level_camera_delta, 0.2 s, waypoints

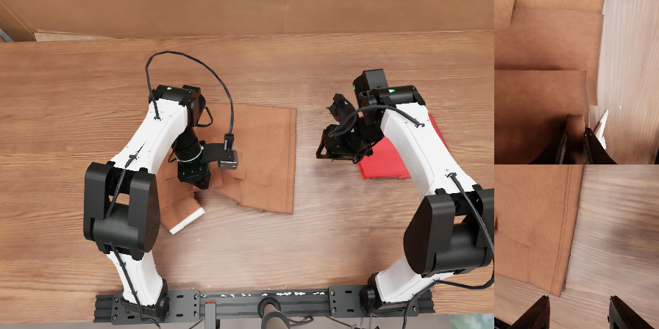R 184 778 294, -38 92 -4, 92 38 9, 36. L -107 810 234, 20 89 -40, 14 -43 -89, 12. Camera 906, 0 94 33, 100 0 0

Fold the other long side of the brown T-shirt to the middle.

R500501500501500499501 L494541525490500496488
